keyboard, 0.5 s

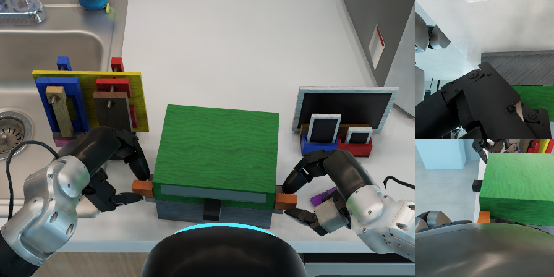R 98 685 399, -91 43 0, 1 2 100, 26, tips -43 66 121, -38 99 115, -61 44 48. L -105 682 422, 77 61 -17, 20 1 98, 26, tips 39 70 122, 40 102 116, 60 45 48. Camera 757, -1 81 59, 100 2 0

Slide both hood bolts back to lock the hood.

R> d42 r24 s14 z6 L> a40 r13 s18 k1 q1 z6
